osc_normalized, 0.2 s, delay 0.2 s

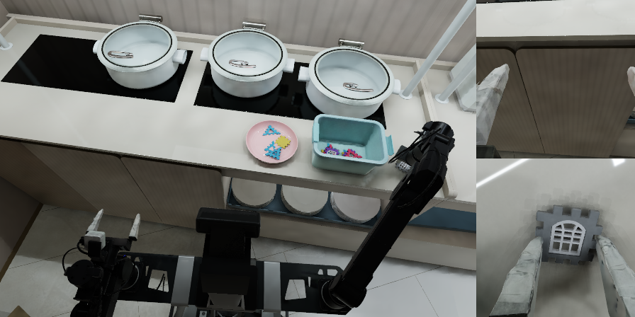R 440 -604 19, 29 -17 -94, -53 -85 0, 45. L 134 330 112, 100 -1 -6, -1 -100 -6, 99. Camera -120 -27 894, 52 3 -85, 8 -100 1

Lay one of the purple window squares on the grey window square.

[0.003, -0.005, 0.002, -0.004, -0.006, 0.000, -0.13, 0.000, 0.000, 0.000, 0.000, 0.000, 0.000, -1.00]
